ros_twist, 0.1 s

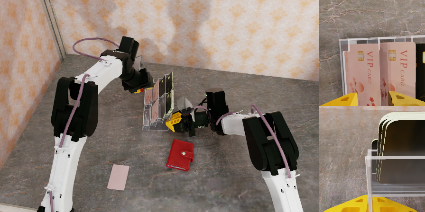R 436 72 44, -15 97 -20, 99 15 1, 2. L 561 179 79, 41 -35 -84, 13 -89 43, 27. Camera -193 -1 868, 64 11 -76, 17 -99 0

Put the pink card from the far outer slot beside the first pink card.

right_twist: {linear: {x: 0.000, y: 0.000, z: 0.000}, angular: {x: 0.00, y: 0.00, z: 0.00}}
right_gripper: {position: 0.000}
left_twist: {linear: {x: -0.003, y: -0.006, z: -0.007}, angular: {x: 0.00, y: 0.00, z: 0.00}}
left_gripper: {position: 0.028}
